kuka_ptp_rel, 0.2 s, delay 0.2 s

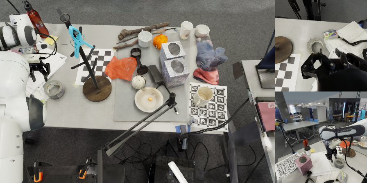R joints 6 76 18 -33 -10 79 15, 646 169 92, -49 1 -87, -2 100 2, 60. Camera 109 -359 997, 45 -1 -89, -2 -100 0

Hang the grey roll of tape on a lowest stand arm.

PTP_REL {A1 1.09, A2 -0.57, A3 -2.69, A4 -0.60, A5 2.31, A6 0.34, A7 -0.80}
GRIP(59.6)
